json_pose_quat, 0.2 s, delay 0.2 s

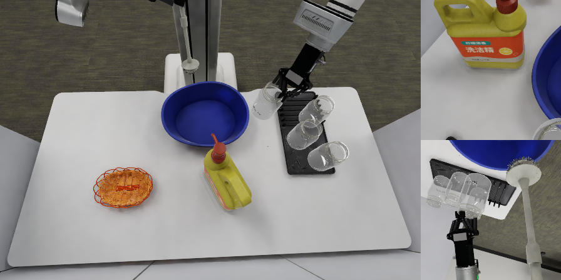R 221 -31 376, -4 90 -44, -95 -17 -25, 16. L 358 231 204, 40 -30 -87, -79 -59 -16, 6. Camera 648 13 650, -36 3 -93, 4 100 2
{"right": {"position": [0.221, -0.031, 0.376], "rotation": [0.416, -0.690, 0.494, 0.327], "gripper": 0.016}, "left": {"position": [0.358, 0.231, 0.204], "rotation": [0.039, 0.855, -0.451, 0.254], "gripper": 0.006}}

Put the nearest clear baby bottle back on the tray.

{"right": {"rotation": [0.416, -0.689, 0.494, 0.327], "gripper": 0.000}, "left": {"position": [0.297, 0.349, 0.188], "rotation": [0.001, 0.883, -0.402, 0.242], "gripper": 0.000}}
